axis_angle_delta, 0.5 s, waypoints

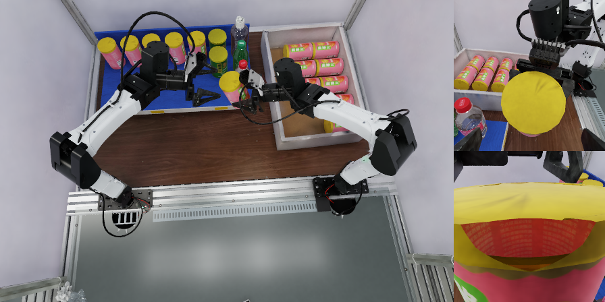R 274 -31 249, 20 90 -38, 98 -22 0, 68. L 279 36 320, 1 -96 -26, -100 -4 9, 92. Camera -181 21 1031, 32 -1 -95, -6 -100 -1

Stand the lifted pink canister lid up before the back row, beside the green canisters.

right position: 0.0 0.0 0.0; rotation: -0.05 -0.98 0.18 0.5; gripper: 6.0
left position: -0.3 -5.4 -1.4; rotation: 0.95 -0.28 -0.14 1.3; gripper: 9.3
